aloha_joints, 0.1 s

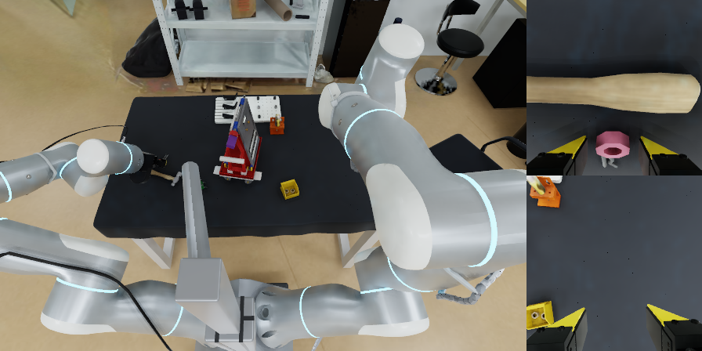R joints 102 -51 -93 126 10 37 -12, 519 -329 251, 17 3 -99, 19 -98 0, 48. L joints 71 -22 -52 120 97 64 153, 567 368 16, 55 -16 -82, 29 96 1, 41. Camera -115 -42 965, 55 -1 -84, 1 -100 2
[1.231, -0.384, -0.908, 2.090, 1.695, 1.114, 2.664, 0.49, 1.779, -0.884, -1.629, 2.204, 0.171, 0.644, -0.207, 0.56]

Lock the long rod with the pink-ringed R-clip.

[1.229, -0.388, -0.907, 2.089, 1.696, 1.112, 2.662, 0.43, 1.779, -0.884, -1.629, 2.204, 0.171, 0.644, -0.207, 0.57]
